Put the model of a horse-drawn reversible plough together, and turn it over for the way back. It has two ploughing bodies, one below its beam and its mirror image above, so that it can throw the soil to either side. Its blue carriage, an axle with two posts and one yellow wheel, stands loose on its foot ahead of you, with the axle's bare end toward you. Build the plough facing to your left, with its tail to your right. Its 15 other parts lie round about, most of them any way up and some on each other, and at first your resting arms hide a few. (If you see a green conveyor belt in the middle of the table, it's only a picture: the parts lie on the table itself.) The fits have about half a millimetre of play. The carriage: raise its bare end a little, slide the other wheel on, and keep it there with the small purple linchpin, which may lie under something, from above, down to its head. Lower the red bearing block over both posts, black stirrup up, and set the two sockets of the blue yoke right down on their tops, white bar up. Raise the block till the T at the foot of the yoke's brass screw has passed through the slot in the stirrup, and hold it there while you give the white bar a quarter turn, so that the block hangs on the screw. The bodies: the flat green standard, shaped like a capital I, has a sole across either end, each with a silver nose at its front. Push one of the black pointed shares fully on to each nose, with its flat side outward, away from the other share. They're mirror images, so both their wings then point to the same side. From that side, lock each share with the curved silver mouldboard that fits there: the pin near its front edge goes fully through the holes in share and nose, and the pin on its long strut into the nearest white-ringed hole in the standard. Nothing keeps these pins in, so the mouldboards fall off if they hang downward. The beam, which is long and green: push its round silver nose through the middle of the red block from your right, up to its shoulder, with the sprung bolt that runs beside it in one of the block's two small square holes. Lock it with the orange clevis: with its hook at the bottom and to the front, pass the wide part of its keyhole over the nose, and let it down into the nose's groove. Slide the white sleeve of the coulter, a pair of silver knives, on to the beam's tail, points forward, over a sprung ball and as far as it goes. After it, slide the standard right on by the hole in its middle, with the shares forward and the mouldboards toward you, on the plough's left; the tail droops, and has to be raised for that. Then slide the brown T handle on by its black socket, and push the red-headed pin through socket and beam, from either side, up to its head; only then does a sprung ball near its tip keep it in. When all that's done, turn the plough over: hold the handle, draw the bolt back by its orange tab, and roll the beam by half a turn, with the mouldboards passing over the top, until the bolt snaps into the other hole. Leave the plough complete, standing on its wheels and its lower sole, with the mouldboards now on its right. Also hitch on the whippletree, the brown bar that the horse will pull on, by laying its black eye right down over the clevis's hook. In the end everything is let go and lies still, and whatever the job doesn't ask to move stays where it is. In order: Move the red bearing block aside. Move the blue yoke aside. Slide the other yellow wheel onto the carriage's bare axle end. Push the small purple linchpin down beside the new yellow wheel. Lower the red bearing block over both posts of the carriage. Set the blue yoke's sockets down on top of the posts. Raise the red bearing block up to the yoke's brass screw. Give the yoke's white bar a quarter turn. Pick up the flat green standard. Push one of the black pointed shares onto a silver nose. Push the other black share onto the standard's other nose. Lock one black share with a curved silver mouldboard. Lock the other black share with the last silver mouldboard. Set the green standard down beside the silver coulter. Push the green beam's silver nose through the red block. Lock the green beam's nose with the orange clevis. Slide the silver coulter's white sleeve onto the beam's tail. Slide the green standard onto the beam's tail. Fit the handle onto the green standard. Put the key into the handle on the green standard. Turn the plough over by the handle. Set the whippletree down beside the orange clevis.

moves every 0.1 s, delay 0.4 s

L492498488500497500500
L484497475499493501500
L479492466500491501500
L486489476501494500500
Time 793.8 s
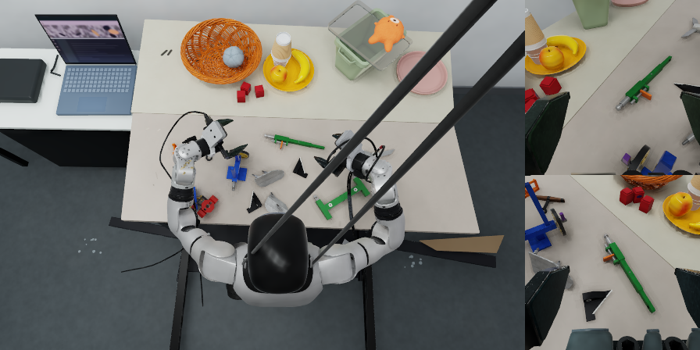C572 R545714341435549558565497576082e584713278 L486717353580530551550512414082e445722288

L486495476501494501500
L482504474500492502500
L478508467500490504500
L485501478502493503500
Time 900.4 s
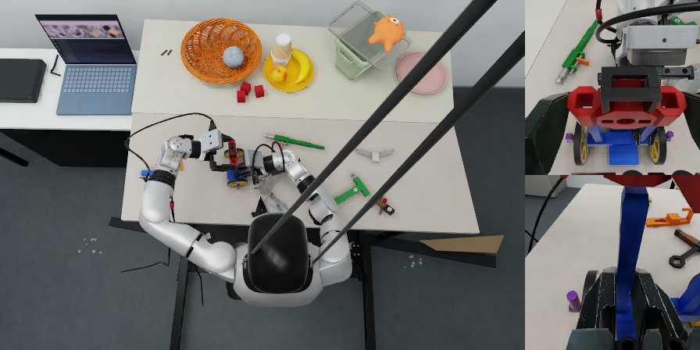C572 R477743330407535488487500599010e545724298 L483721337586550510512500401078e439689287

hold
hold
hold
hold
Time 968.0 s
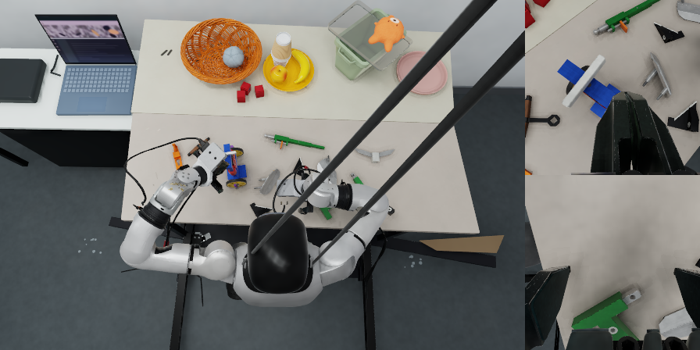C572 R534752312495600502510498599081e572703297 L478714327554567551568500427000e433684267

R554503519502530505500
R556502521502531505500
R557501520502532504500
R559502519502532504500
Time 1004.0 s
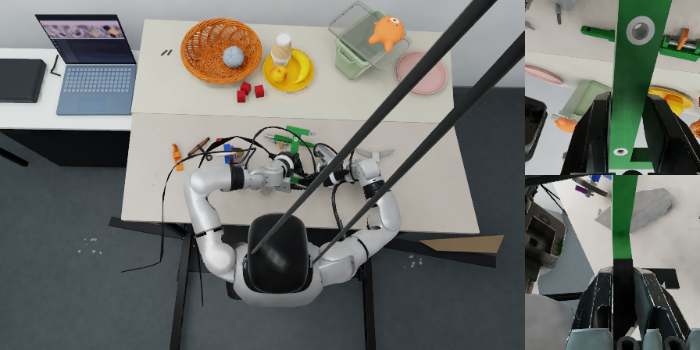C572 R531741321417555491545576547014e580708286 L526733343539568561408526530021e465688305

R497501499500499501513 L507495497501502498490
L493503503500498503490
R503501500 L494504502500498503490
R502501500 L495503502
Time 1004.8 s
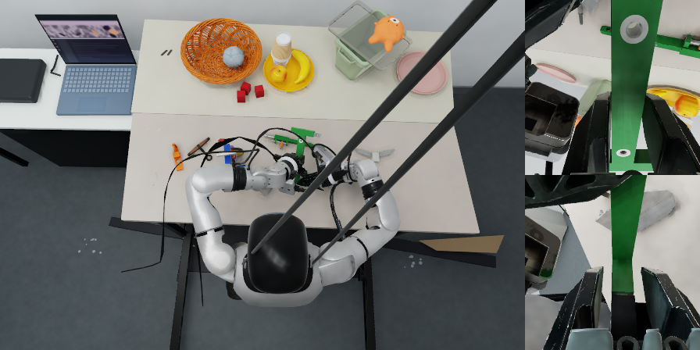C572 R529741321416554491544576548029e580708287 L530732340545567560411529534020e466688306

R523485502
R529482503
R529482503
R519490502
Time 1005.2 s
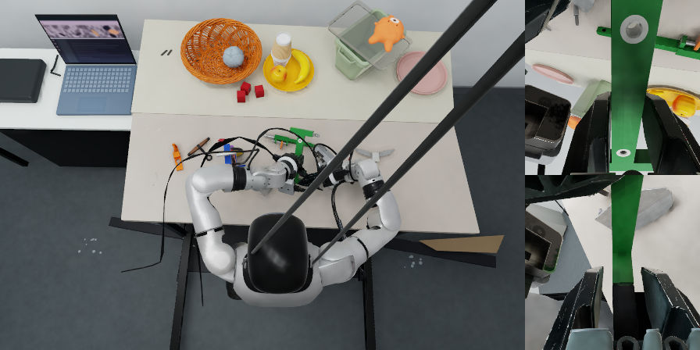C572 R531740321417554490544576548029e581707286 L530732341544567560410529533020e466688306

R509497501
hold
hold
hold
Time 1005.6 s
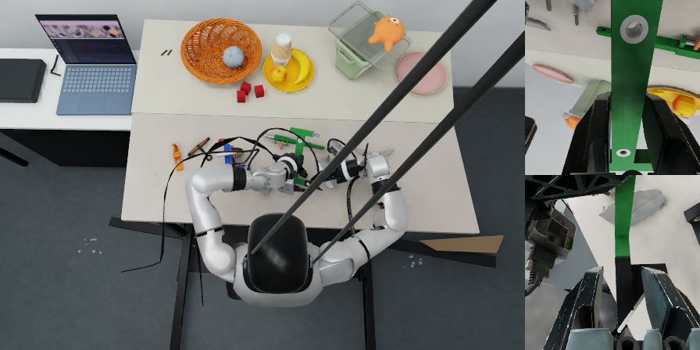C572 R540734322417554491544576548029e582702286 L530732341544567560410529533020e466688306

hold
L481492500504502506490
L461485500507504512490
R498504503507488497540 L447483496508505515490
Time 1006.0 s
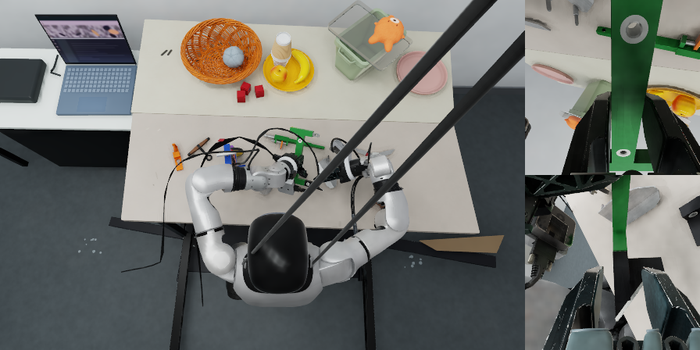C572 R541734322417554490544576547029e582701286 L530732341544567560410529533020e465687305

R495508506514476493540 L448489490505506514490
R495514508519468490539 L448493486502505511490
R497517508519466489520 L448494484501504509490
R498517508519466489508 L450496478498503504490
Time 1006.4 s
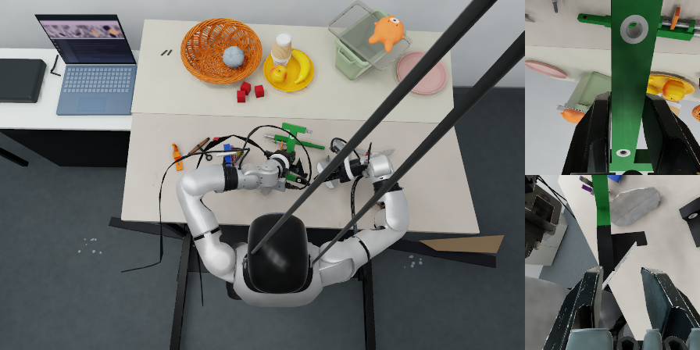C572 R541734323417554490543576549036e582701286 L521727342539566565408520535020e459684302

R498517509519466488500 L452498474495502501490
R498517508519466489500 L463499471490500490490
R497518507518465489500 L473499471486498480490
R497517508518465490500 L489501479488499484490
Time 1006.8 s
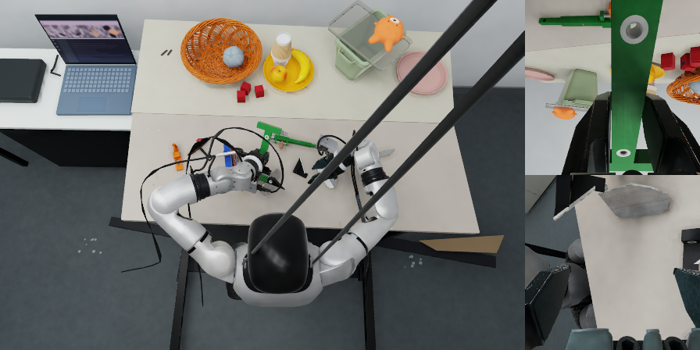C572 R537737326428565474525558577080e576700293 L501721339533566568408508537020e445680290

R497515509519465490500 L500503488492502492490
R498515510519466490500 L506505494496503498490
R498514511520466490500 L502503497
R496513513521466490500 L501503498
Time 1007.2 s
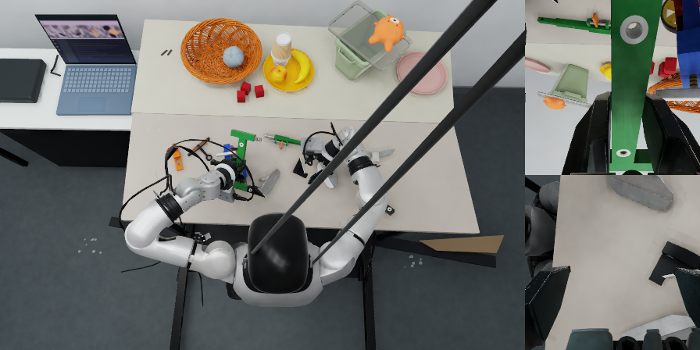C572 R536741329451580466494535593081e568697300 L486718331539565565408523533020e435682274

R496512514521465490500 L501504498
R495511513521465490500 L501503498
R495511513521465490500 L501502499
R496511513520465490500
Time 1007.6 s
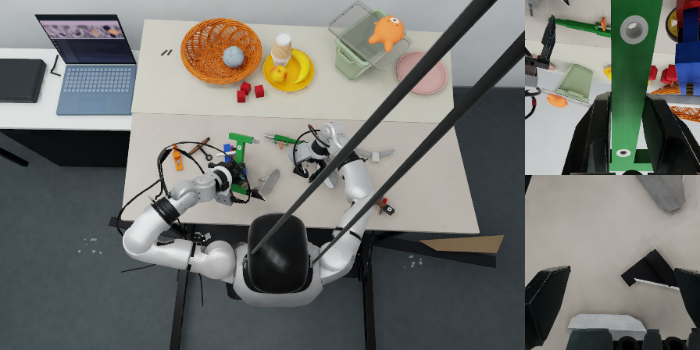C572 R534746333473592470457517589081e561697304 L486718330543566562410528533020e434683271

R493512512520464490500e489491503
R496508508513477493500e492492502
R501505503506489496500
R501504500
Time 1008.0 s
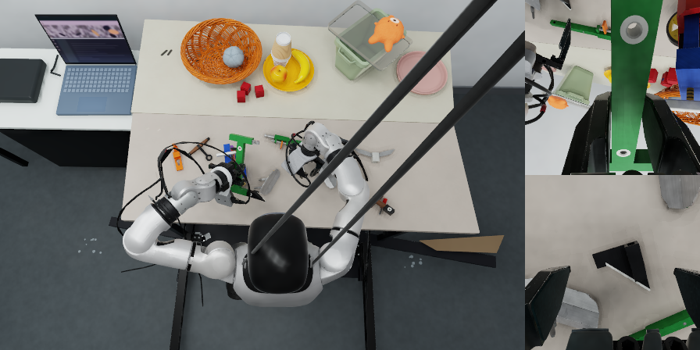C572 R532749337490598485430504571081e557696305 L487719329543566561410529533020e434683271

hold
hold
hold
hold
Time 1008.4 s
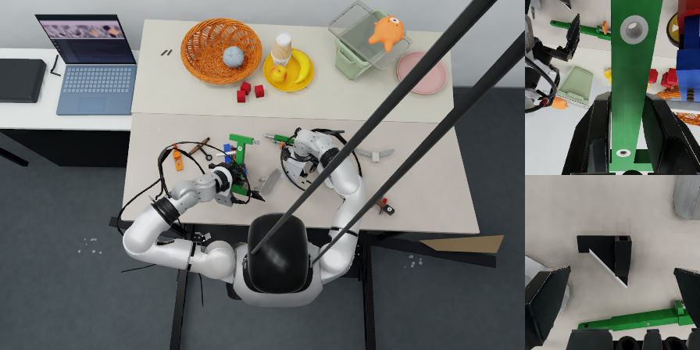C572 R530752340501600501411500546081e555694306 L487719329543566561410529533020e434683271

hold
hold
R500502501500500499460
R500505501500500499460
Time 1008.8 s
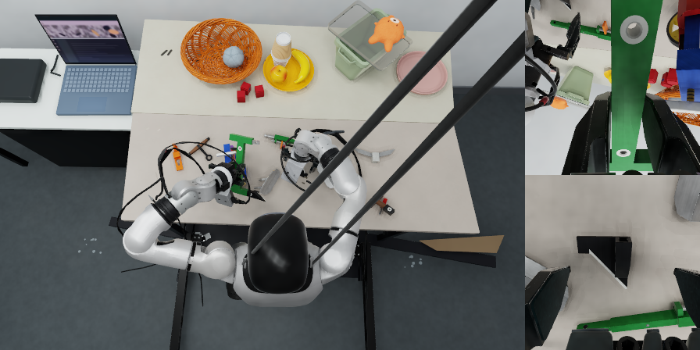C572 R530753340501600501411500545081e555694306 L487719329543566561410529533020e434683271

R500507502500501499462
R502508501500501500481
R502510500500501500492
R502510499
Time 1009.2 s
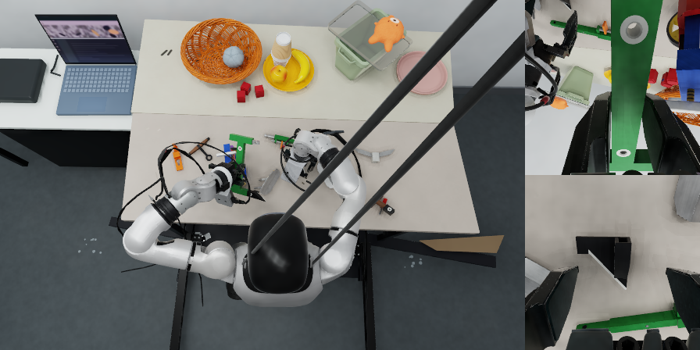C572 R530753340501600502411500545058e554694306 L487719329543566561410529533020e434683271

R502511499
R502508499
R502508500
R502509500
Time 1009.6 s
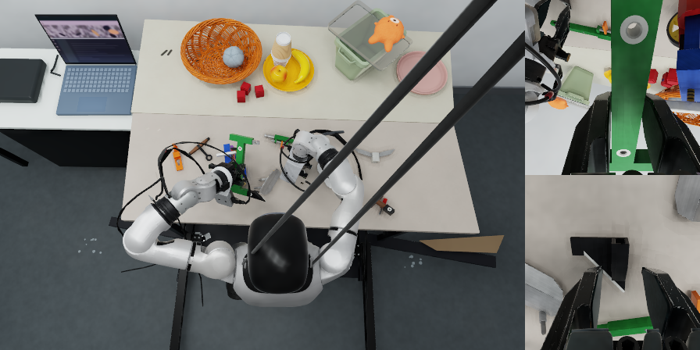C572 R530755341501600502411500545030e553695306 L487719329543566561410529533020e434683271

R502511499
R502508499
R501505499499500500470
R501503499499500500470
